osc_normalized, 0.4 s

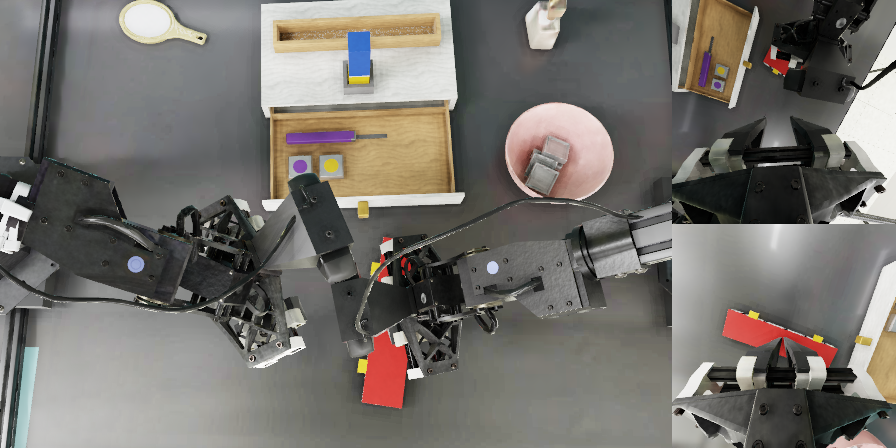R -91 -45 36, -8 37 -93, 98 22 0, 0. L -75 71 154, 8 -29 -95, -91 -42 5, 41. Camera -164 -9 804, 23 4 -97, 3 -100 -4

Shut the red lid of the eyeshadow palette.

[-0.003, 0.008, 0.017, -0.012, -0.001, 0.003, 1.00, 0.000, 0.000, 0.000, 0.000, 0.000, 0.000, -0.28]
